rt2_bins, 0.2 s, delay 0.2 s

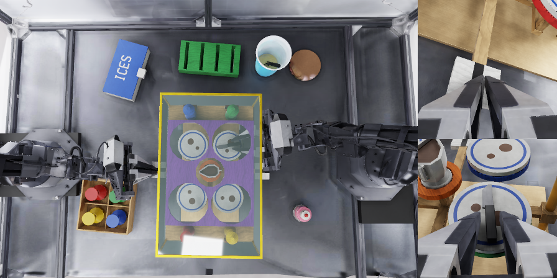R 51 -72 118, -11 92 -38, 99 11 0, 17. L -21 150 64, -6 -85 -53, -92 -16 35, 0. Camera -2 -7 865, 9 1 -100, 0 -100 -1

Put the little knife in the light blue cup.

0 128 128 128 128 127 128 255 128 128 128 128 128 128 255
